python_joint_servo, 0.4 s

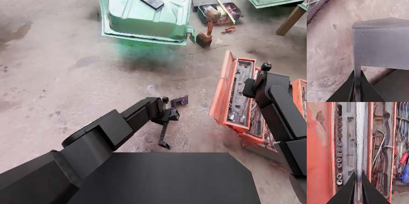R joints -13 29 11 -87 -19 -31 78, 545 -400 251, 30 -25 -92, -40 -91 12, 11. L joints 28 -1 -53 47 55 5 -65, 472 -35 78, -22 -37 -90, -31 -85 43, 8. Torso joints 328. Base. Camera 219 27 758, 49 0 -87, 0 -100 0
right.servo_j([-0.232, 0.503, 0.199, -1.524, -0.338, -0.547, 1.363])
right.gripper.move(0.011)
left.servo_j([0.486, -0.014, -0.920, 0.817, 0.964, 0.094, -1.133])
left.gripper.move(0.008)
torso.move(0.328)
base.move(0.000, 0.000, 0.000)

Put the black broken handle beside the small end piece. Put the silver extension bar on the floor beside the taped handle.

right.servo_j([-0.362, 0.545, 0.263, -1.443, -0.424, -0.559, 1.460])
right.gripper.move(0.000)
left.gripper.move(0.000)
